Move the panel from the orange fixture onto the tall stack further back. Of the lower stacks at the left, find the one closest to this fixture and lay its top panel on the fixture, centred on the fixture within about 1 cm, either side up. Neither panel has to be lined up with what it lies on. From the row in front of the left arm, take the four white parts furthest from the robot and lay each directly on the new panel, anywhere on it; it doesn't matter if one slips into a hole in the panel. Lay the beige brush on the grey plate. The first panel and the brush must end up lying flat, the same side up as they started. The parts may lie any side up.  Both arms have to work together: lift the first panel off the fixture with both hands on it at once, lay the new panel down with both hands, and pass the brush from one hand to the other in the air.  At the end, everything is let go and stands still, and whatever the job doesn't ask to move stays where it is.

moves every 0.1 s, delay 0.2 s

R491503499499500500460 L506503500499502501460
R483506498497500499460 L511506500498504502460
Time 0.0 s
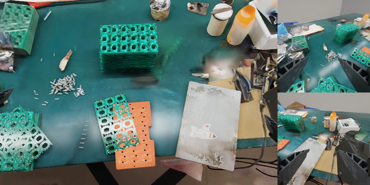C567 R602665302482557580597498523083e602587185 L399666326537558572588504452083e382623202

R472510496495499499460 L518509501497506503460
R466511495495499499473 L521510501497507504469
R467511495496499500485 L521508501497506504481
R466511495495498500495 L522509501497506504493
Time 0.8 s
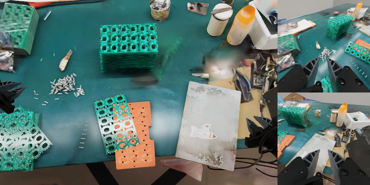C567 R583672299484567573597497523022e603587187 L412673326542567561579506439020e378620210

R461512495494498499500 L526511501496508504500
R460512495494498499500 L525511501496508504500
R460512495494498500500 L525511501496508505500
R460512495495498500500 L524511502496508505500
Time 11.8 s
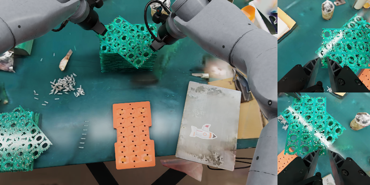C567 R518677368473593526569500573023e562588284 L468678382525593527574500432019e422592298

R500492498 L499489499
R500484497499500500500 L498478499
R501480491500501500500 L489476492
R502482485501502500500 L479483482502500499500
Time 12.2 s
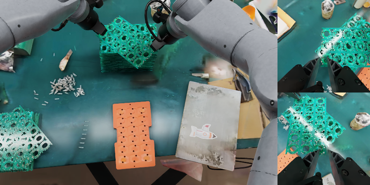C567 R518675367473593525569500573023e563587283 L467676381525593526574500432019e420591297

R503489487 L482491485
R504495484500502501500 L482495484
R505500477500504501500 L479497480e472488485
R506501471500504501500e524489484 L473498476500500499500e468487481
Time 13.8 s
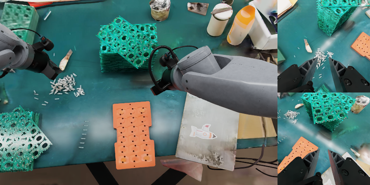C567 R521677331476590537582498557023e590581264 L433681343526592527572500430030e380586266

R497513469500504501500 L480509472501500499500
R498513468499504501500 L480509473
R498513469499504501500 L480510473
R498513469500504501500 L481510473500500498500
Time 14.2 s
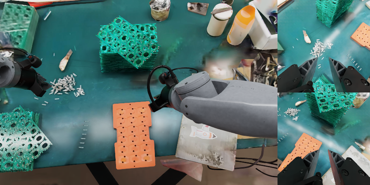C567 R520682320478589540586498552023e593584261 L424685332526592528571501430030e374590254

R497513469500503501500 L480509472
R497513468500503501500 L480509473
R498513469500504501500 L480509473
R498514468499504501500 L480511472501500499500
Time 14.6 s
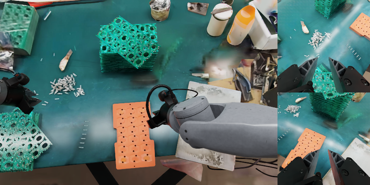C567 R519686309479588542588499547023e595588258 L416690320527592527571500429030e370593240

R498513468499504501500 L480511472
R497513468500504501500 L480511472e500497472
R497513469500504501500 L480510473e501494476
R497512471499503501500 L480510473
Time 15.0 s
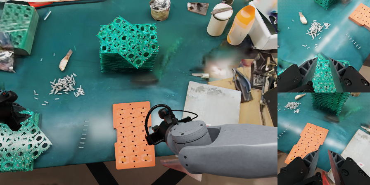C567 R519690299481587545591499541023e597592257 L408694309528592528570500429030e369596227

R498509479 L487506482500500499500
R498507484499501500500 L490504488
R499506486 L489504489
R498505486499501500500 L489504488
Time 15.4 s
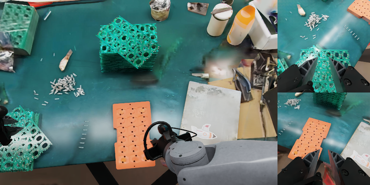C567 R518694290482587546593500537023e597596256 L402698300529592528570500428030e370595219

R499505488 L491503490
R498504490500501501500e501508497 L493503492
R498503491e501508497 L494503494
R499502493 L496502496
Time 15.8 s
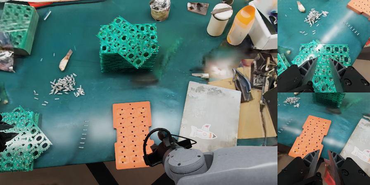C567 R518695286483587547593500536023e597598256 L398699296529591528570500428030e370594216

R499502495 L496501496
R500502495 L496501496
R500502494 L496501496
R499502494500501500500 L496501496
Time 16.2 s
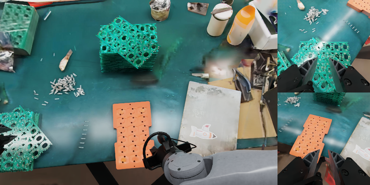C567 R518696284482586547594500535023e597600256 L397700294529591528570500428030e371594214

R499502495 L497501496
R498502495 L498500498
R499501497
R500501498
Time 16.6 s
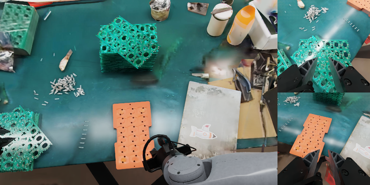C567 R518696283483586548594500534023e597601256 L395701293529591528570500429030e371594213

R500501498
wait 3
L504507504
L507513507
L506510505
L505509504
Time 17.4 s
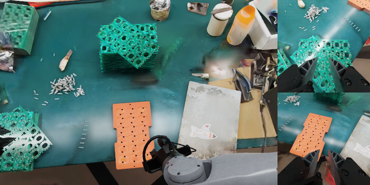C567 R518697283483586547594500534023e597601256 L396703294529591529570500429030e370594215

L504510505
L504509504
L502507503
L502506502
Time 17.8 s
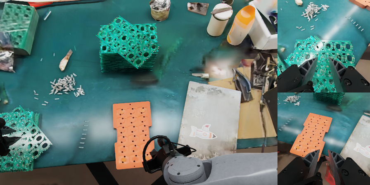C567 R518697283483586547594500534023e597601256 L398706295529591528570500429030e370595219

L502506502
L501506502
L500506501
L500506501
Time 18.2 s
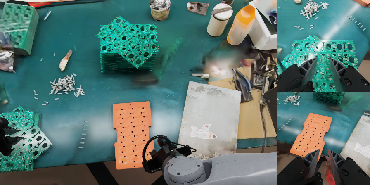C567 R518697283483586547594500534023e597601256 L398709295529591528570500429030e369595223

L501504501
L501502501500500500470
L500501500500500500470
L500501499499500500479
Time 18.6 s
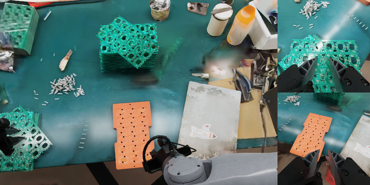C567 R518697283483586547594500534023e597601256 L399710296529591529570500429026e369595224

L500501499499500500479
L500501499500500500479
hold
hold
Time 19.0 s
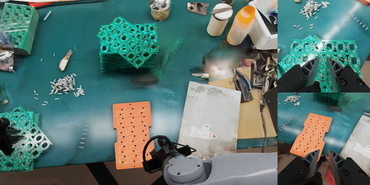C567 R518697283483586547594500534023e597601256 L399710296529591529570500429022e369595224

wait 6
L500490499
L501478500
L515475504501501499490
L528479503501503499490
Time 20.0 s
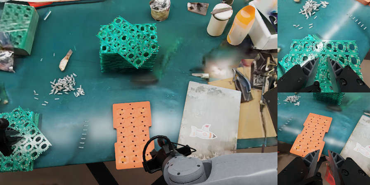C567 R518697283483586547594500534023e597601256 L398708295529592528570500429022e369595222

L521489501501503500490
L523496501501503500490
L530500500500504500490
L540500499500505499490e498496522
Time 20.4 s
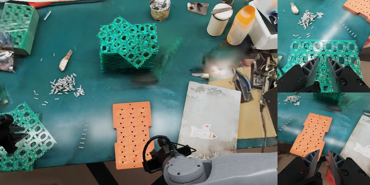C567 R518697283483586547594500534023e597601256 L406702296530591528568500427022e370595220

L539500500500505500490e498495526
L539502497499506500490
L539502498500506500490
L539502498500506500490
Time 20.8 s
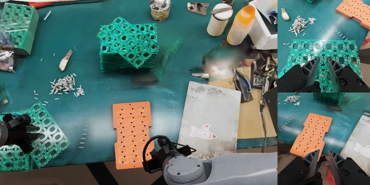C567 R518697283483586547594500534023e597601256 L420702296531591527564501423022e369594227

L540502497499506500490
L539502498499505500490
L539501498500506500490
L539502498500506500490
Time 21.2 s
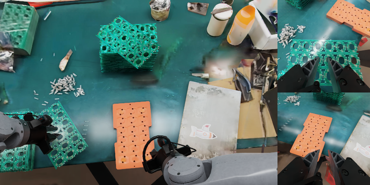C567 R518697283483586547594500534023e597601256 L435703296533591525559501419022e370594239

L539502497499506500490
L540502498500506500490
L540502499500506500490e514512532
L540502498500507499490e515514529
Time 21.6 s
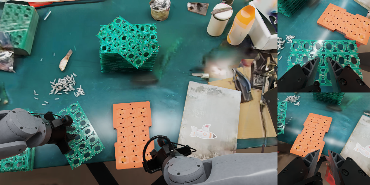C567 R518697283483586547594500534023e597601256 L449704296534591523554501416022e374596253

L539502499500506499490
L538502500500505500490
L539502501500505500490
L539502501500505500490
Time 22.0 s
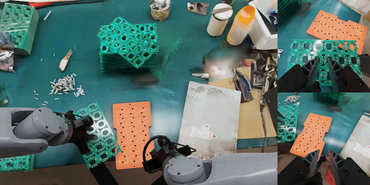C567 R518697283483586547594500534023e597601256 L465704296536591520547501412022e380600266

L539502502500505500490e523518523
L539502502500505500490e524519520
L524501500
L521501500500503499490
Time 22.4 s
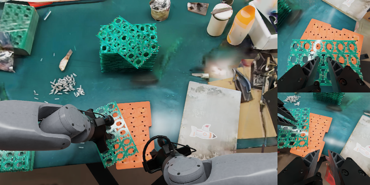C567 R518697283483586547594500534023e597601256 L479705297537591518542501409022e389605276

L521502501500503500490
L524501502500503500490
L520500501
L516500501500502500490
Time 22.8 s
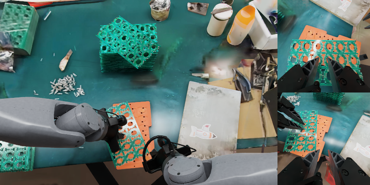C567 R518697283483586547594500534023e597601256 L488706297538591516538501408022e395609281

L510500500
L508500501
L508500501500501500490
L508500501
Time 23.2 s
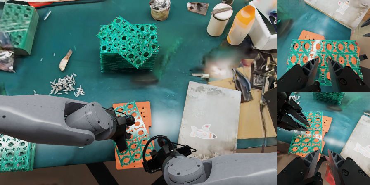C567 R518697283483586547594500534023e597601256 L493706298538591516536501407022e400610284

L507500500
L507500500500501500490
L507500500
L507500501
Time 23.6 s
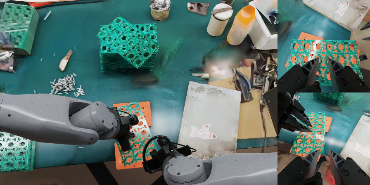C567 R518697283483586547594500534023e597601256 L496706298538591515535501406022e402611285

L504500500
hold
hold
hold
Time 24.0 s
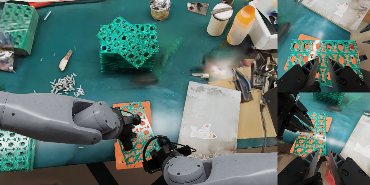C567 R518697283483586547594500534023e597601256 L498706298538591515535501406022e403612286

R501507499
R502513499
R503516498
R502513499
R501511499
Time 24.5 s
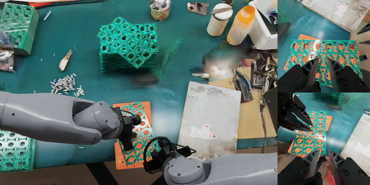C567 R518700283483586548594500534023e596602256 L498706298538591515535501406022e404612286

R500508500
R499505499
R499505500
R500506500
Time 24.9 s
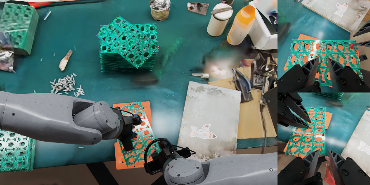C567 R519703282483586547594500534023e595604257 L498706298538591515535501406022e404612286

R500506500
R500506500
R499504500
R499502500500500500478
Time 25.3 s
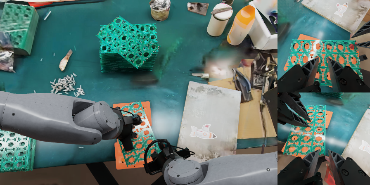C567 R519705282483586547594500534023e595605257 L498706298538591515535501406022e404612286

R499501500500500500478
R501501501500500499488
R501501501500500499488
R501500501500500500488
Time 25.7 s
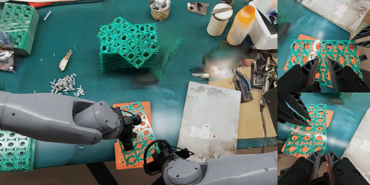C567 R518706282482586547594500534013e594606257 L498706298538591515535501406022e404612286

hold
hold
hold
hold
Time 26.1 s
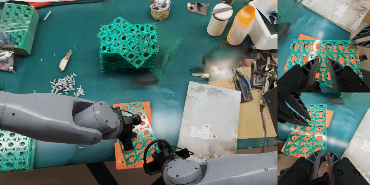C567 R518706282482586547594500534013e594606258 L498706298538591515535501406022e404612286

R501505500499500500490 L500505500499500500490
R500509500498500501490 L499510500498500501490
R500510500497500501490 L499511500497500501490
R500509500 L499509500
R500506500 L499506500499500501490
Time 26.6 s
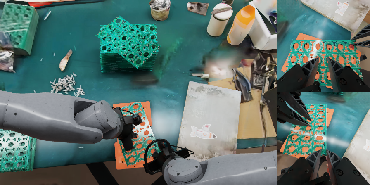C567 R518708282481587545594502535013e594606258 L498708298538592513535499406022e404612287

R500506499 L499506499
R500506500 L499506500
R500507500 L499507499
R500507500499500500490 L499507499
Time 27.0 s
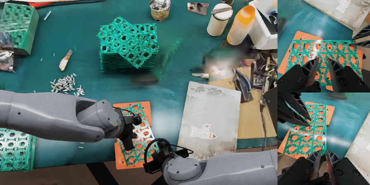C567 R518710282481588545594503535013e594607258 L498711298537592512535498406022e405613287

R500505499 L499505499
R500502499 L499503499
L499502499
L499502499
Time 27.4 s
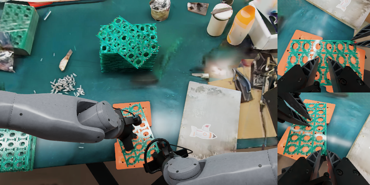C567 R518712282481588544594503535013e593608259 L498712298537592512535498406022e406614287

L499502499
L499502499
L499502499
L499502499
L499502499
R500501500500500500514 L499502499499500500514
R500500500500500500510 L499502499499500500510
R500500500500500500508 L499501500500500501508
L498501503
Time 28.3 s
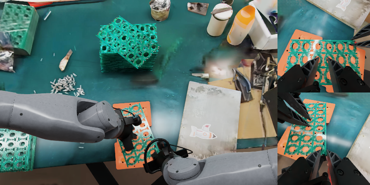C567 R518713282481588544594503534018e593608259 L498713298538592511535497406027e406614287

L498501503
L498501503
R499488500 L498489503
R501476501 L497477503501500500500
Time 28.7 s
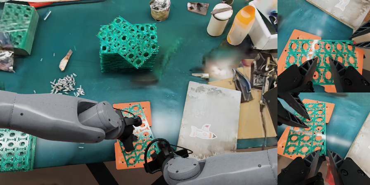C567 R519713282482588544594502534021e593608258 L498712297537592511534497406030e406614287

R504474507502496501528 L486476508501502500487
R507480510503492502528 L473483513501504502487
R507488509503495501516 L477492511501502502492
R508491509503494501500 L476496510501502502500
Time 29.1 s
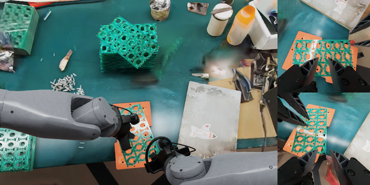C567 R519706282478588543592504539041e596603256 L494706298536593510532497405023e402610286

R506492508503490503500 L469499509500504503500
R510491511504489503500 L463500514501504504500
R509494509503494501500 L475500512501502503500
R509494510503494501500 L475499511501502503500
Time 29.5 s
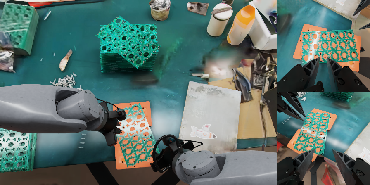C567 R520702284469585542586506551050e600598250 L483706301534594507527498404019e396604283

R507492509503490502500 L470499512500504503500
R512491513504489502500 L463500515500504504500
R509493510503493501500 L476499512501502503500
R510493511503494501500 L476501511501502502500
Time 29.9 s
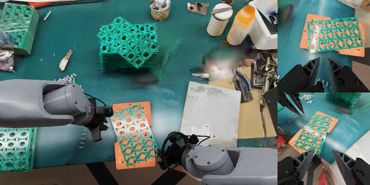C567 R523700287461583540578507562050e603594245 L471706304530595505521498402019e392600281

R508491510504489502500 L470503511501504502500
R512491513504489502500 L464504514501503503500e487497487
R513490514504487503500 L470504512e489501488
R515488516506484504500 L475506510
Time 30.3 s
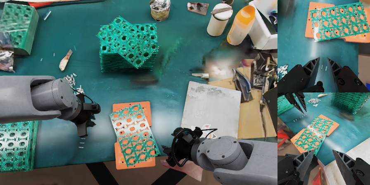C567 R525698289453580537569507572050e605590241 L460708307526596503515499401019e389597278

R517487518506483503500e503495491 L485504506
R517487517506483503500 L493502503
R515487517506484504500
R514490514504487502500
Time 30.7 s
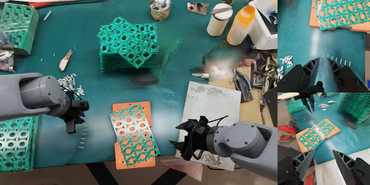C567 R530692294439574527546506589050e606588238 L452709310526597503515500401019e386597275

R511492512504489501500
R505495508503494501500
R505497506502495500500
R503496504501493501500
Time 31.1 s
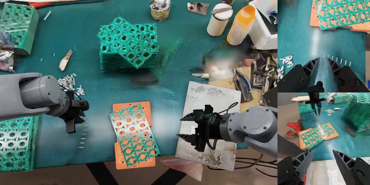C567 R534690298433571521533503594050e605587240 L452709310526597504515500401019e386597275

R504496506502494501500
R504496505502495501500
R504497503501494501500
R503498503501496500500
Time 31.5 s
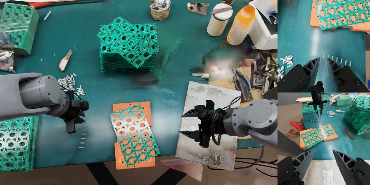C567 R536688300430569518526502597050e604586242 L452709310526597504515500401019e386597275

R503499503501497500500
R502497502501496500500
R502498502501497500500
R501499502
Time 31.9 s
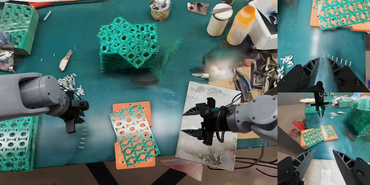C567 R537687301428568514521501598050e604586243 L452709310526597504515500401019e386597275

hold
hold
hold
hold
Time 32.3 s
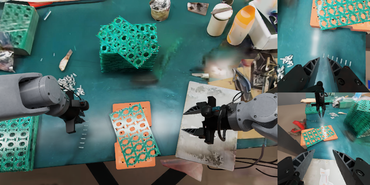C567 R537687301428568514519500598050e604586244 L452709310526597504515500401019e386597275

L501502500
L501504499500501500500
L502506498500502500500
L501505497
L501506497
L501507498
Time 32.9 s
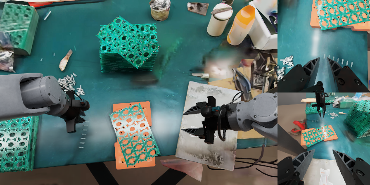C567 R537687301428568514519500598050e603586244 L452710311526596504514501401018e387597275

L502507498
L502507498
L503507498
L503507498
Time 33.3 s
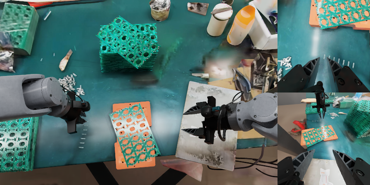C567 R537687301428568514519500598050e603586244 L452712311526597504514501401018e387598276

L503506498
L503505498
L503504498
L503504498
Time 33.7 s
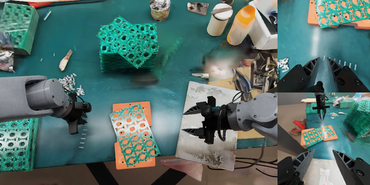C567 R537687301428568514519500598050e603586244 L453715311526597504514500401018e389599277

L502504499
L502504499
L502504499
L503504498
